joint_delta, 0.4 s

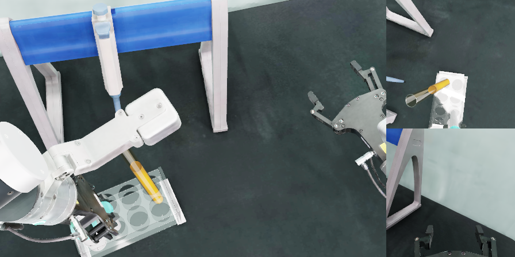R joints 11 33 -27 -82 15 -8 -2, 586 -213 130, 94 33 -7, 33 -88 33, 70. L joints -91 48 98 -95 -51 59 -38, 454 149 157, 12 -25 -96, -92 -39 -1, 21. Camera 275 66 775, 40 -8 -91, -19 -98 0

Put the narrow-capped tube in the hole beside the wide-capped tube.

L504494521508480481523490
